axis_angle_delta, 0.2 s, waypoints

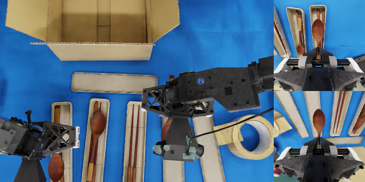R -42 -83 75, -1 0 -100, 7 100 0, 6. L -123 195 57, -2 -5 -100, -6 100 -5, 6. Camera -135 12 681, 21 -2 -98, 1 -100 2

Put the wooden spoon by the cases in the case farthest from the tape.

right position: -2.4 2.8 0.4; rotation: 0.91 0.12 0.40 1.1; gripper: 0.0
left position: 0.0 0.0 0.0; gripper: 0.0
